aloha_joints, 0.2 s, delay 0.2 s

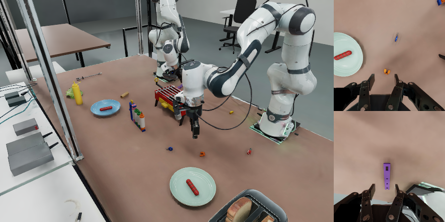R joints 29 -2 32 -154 23 127 21, 80 -238 84, -46 -19 -86, 38 -92 0, 53. L joints -15 12 -3 -123 2 129 16, 515 368 151, -7 6 -100, -57 -82 -1, 51. Camera 1126 908 806, -53 -65 -55, -78 63 0
[-0.257, 0.202, -0.050, -2.142, 0.042, 2.257, 0.274, 0.61, 0.508, -0.031, 0.565, -2.692, 0.408, 2.223, 0.362, 0.63]

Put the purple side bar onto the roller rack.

[-0.236, 0.178, -0.051, -2.272, 0.088, 2.353, 0.479, 0.61, 0.508, -0.031, 0.565, -2.692, 0.408, 2.223, 0.362, 0.62]
